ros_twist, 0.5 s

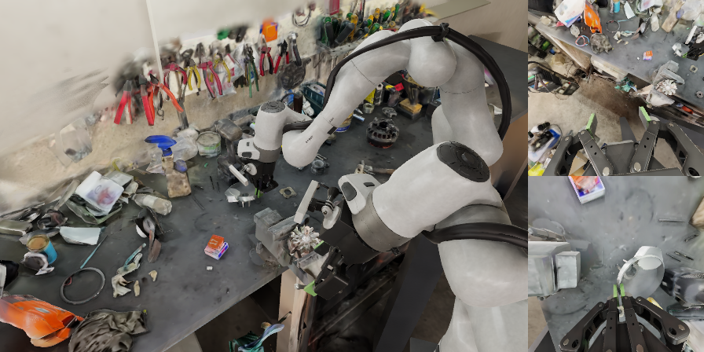R 592 -148 85, 11 1 -99, 87 -48 9, 8. L 346 356 397, 48 -2 -88, -2 -100 2, 88. Camera 324 808 997, 20 -74 -64, -96 -27 1

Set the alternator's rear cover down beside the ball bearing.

right_twist: {linear: {x: -0.059, y: -0.012, z: 0.017}, angular: {x: 0.01, y: 0.00, z: -0.70}}
right_gripper: {position: 0.000}
left_twist: {linear: {x: 0.000, y: 0.000, z: 0.000}, angular: {x: 0.00, y: 0.00, z: 0.00}}
left_gripper: {position: 0.088}
